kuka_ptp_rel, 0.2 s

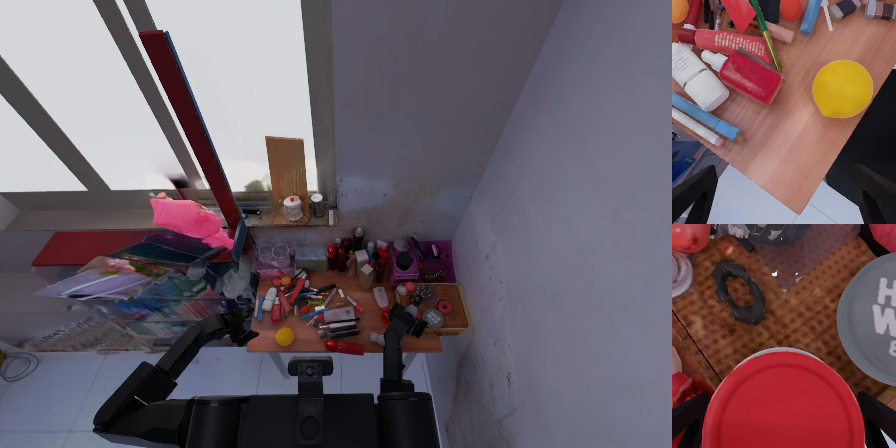R joints -6 3 -5 -105 12 -32 81, 391 -335 96, 43 -37 -82, -64 -77 1, 91. L joints 12 -61 -28 104 55 -29 -48, 356 280 133, 33 -47 -82, -82 -57 0, 85. Camera -74 -65 1241, 64 1 -77, -1 -100 -2

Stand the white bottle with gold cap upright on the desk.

R: PTP_REL {A1 -0.05, A2 0.05, A3 0.06, A4 -0.72, A5 0.40, A6 0.09, A7 0.86}
R: GRIP(91.4)
L: GRIP(86.4)
